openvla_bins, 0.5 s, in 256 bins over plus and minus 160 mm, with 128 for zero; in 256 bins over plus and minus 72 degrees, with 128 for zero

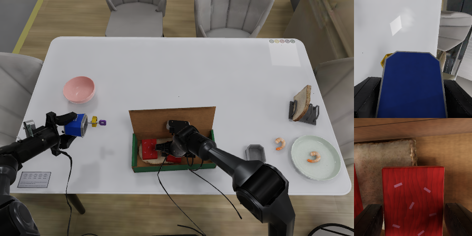R -11 131 912, -19 33 92, 98 9 17, 57. L -343 23 813, 47 -41 78, 15 -84 -53, 53. Camera 896, 1 -49 -87

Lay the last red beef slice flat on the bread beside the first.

119 126 128 129 136 121 153 128 128 128 128 128 128 142
